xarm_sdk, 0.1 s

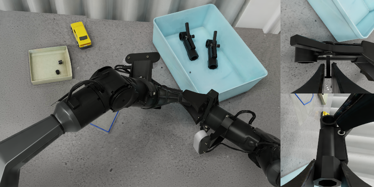R 329 -196 130, 70 67 -23, 15 17 97, 30. L 323 -116 146, 35 -54 -77, -29 -84 46, 7. Camera 0 -3 714, 50 -10 -86, -2 -99 11
right.set_servo_cartesian([328.8, -195.7, 129.8, 103.0, 1.4, 134.1])
right.set_gripper_position(255)
left.set_servo_cartesian([322.6, -115.7, 146.0, 149.2, -26.6, -4.3])
left.set_gripper_position(57)

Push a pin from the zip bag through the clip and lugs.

right.set_servo_cartesian([328.7, -195.8, 129.8, 103.0, 1.3, 134.2])
right.set_gripper_position(0)
left.set_servo_cartesian([324.5, -116.7, 146.1, 149.3, -26.5, -4.3])
left.set_gripper_position(0)
